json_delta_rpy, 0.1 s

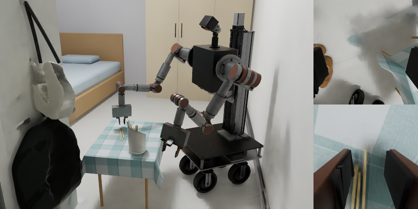R 559 -292 45, 0 -15 -99, -99 12 -1, 30. L 460 444 160, 24 0 -97, 60 -78 15, 72. Camera 988 1678 923, -32 -88 -34, -94 34 0

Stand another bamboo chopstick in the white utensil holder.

{"right": {"position": {"x": 0.1, "y": 2.2, "z": -7.2}, "rotation": {"roll": 0.4, "pitch": 0.0, "yaw": 0.2}, "grip": 0.42}}
